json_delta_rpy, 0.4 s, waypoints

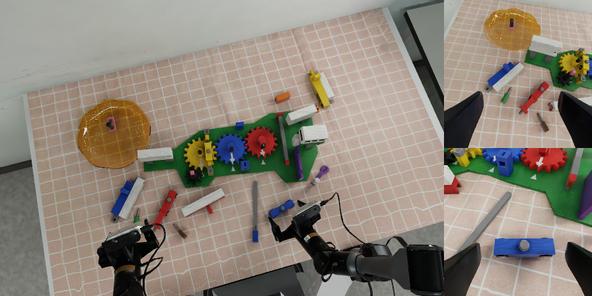R 198 -120 58, 70 17 -70, 22 -97 -2, 99. L 256 314 248, 71 -2 -71, 7 -99 9, 89. Camera 167 97 1180, 25 -7 -97, -27 -96 0

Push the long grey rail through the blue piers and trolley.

{"right": {"position": {"x": 26.3, "y": 3.7, "z": -29.4}, "rotation": {"roll": -0.2, "pitch": -1.4, "yaw": -0.6}}, "left": {"position": {"x": -1.3, "y": -0.7, "z": 2.5}, "rotation": {"roll": -0.3, "pitch": -0.5, "yaw": 0.4}, "grip": 0.89}}
